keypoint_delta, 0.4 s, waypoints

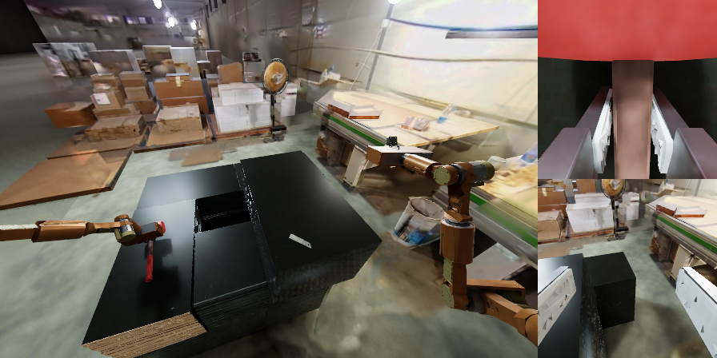R 414 328 619, -1 26 97, 100 0 1, 56. L -605 830 552, -12 95 30, 92 -1 38, 17. Base. Camera 883, 0 61 79, 100 0 0

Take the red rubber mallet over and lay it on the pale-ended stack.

R500500500505500500496500500 L500510500484501494515501507
